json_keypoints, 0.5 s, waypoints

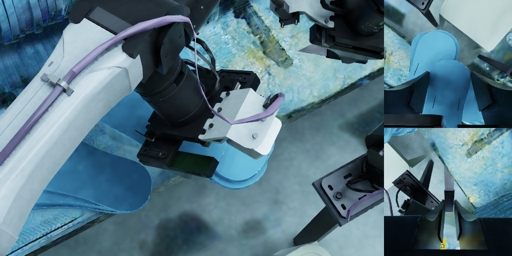R 146 -280 199, 24 18 -95, 83 -55 11, 17. L 117 -39 204, -46 -34 -82, -57 82 -1, 79. Camera -80 89 804, 34 -19 -92, -48 -88 1
{"right": {"points": [117.4, -301.9, 313.7, 131.1, -270.4, 197.3, 161.7, -290.6, 201.2]}, "left": {"points": [172.7, 0.9, 302.7, 88.9, 1.3, 203.5, 145.7, -80.0, 204.8]}}

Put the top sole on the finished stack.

{"right": {"points": [117.5, -302.1, 313.7, 133.6, -272.1, 197.5, 159.5, -289.2, 200.9]}, "left": {"points": [187.4, 100.0, 283.8, 117.3, 65.8, 184.1, 178.6, 14.3, 191.0]}}
